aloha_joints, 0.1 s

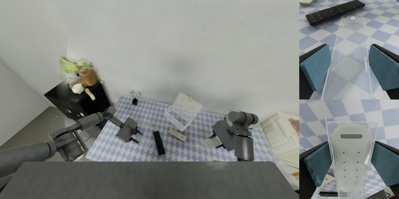R joints 121 -97 97 93 -4 -123 -108, 325 -435 78, 0 11 -99, -97 -23 -2, 55. L joints -123 -94 141 -41 -80 65 98, 375 82 25, -29 -71 -64, -93 37 0, 55. Torso joints 12. Base. Camera 72 -3 764, 68 0 -73, 0 -100 -1
[-2.148, -1.632, 2.461, -0.722, -1.398, 1.132, 1.716, 0.67, 2.107, -1.698, 1.697, 1.614, -0.075, -2.144, -1.884, 0.68, 0.012, 0.000, 0.000, 0.000]

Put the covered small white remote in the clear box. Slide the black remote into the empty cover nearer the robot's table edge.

[-2.148, -1.632, 2.461, -0.722, -1.398, 1.132, 1.716, 0.55, 2.179, -1.786, 1.705, 1.588, -0.171, -2.138, -1.682, 0.55, 0.012, 0.000, 0.000, 0.000]
